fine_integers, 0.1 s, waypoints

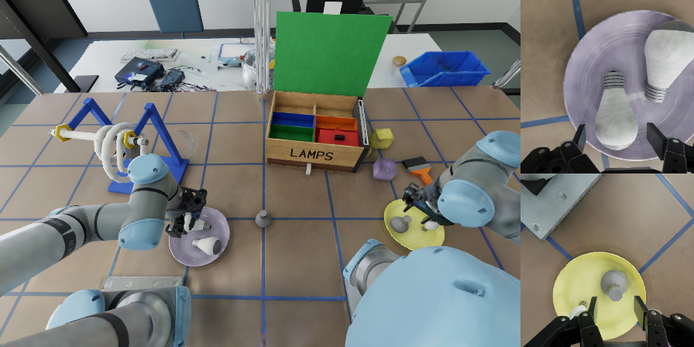R 280 -447 107, 0 0 -100, 70 71 0, 50. L 281 253 45, 0 0 -100, -99 14 0, 76. Camera 1 -5 750, 55 3 -83, 1 -100 -2
28017,-44732,10673,11912,29066,79,4986,28139,25270,4502,20587,-23717,24,7644

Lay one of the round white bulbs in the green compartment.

28013,-44709,10672,11867,29113,56,5008,28082,25275,3806,20653,-23635,-21,7591
